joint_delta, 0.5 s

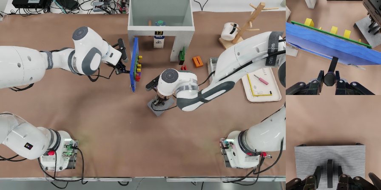R joints 6 25 51 -135 -39 147 47, 241 -84 54, 0 1 -100, 67 -75 -1, 34. L joints -31 -5 -13 -141 -28 153 55, 380 139 211, 9 -36 -93, -97 -24 0, 23. Camera -89 21 1043, 35 1 -94, 0 -100 -1

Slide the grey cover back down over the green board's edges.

R500500500500500501500466 L500500500500500500500477
